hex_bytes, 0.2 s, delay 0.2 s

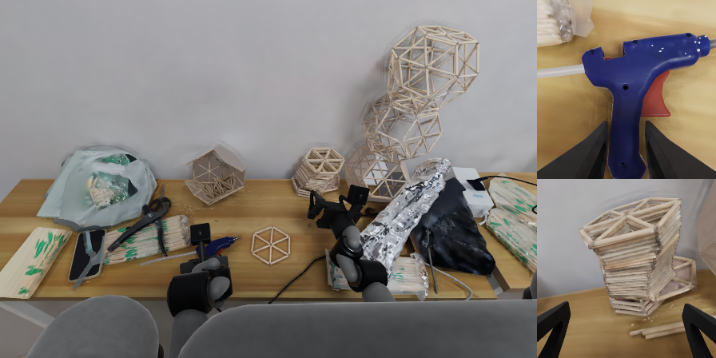R 163 558 470, -18 12 98, 93 35 12, 90. L -145 628 298, -12 81 57, 98 1 19, 29. Base. Camera 658, 0 72 69, 100 0 0

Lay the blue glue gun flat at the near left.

80D80B84A80E81683001C7D38068287FF7F6800FFF800800800
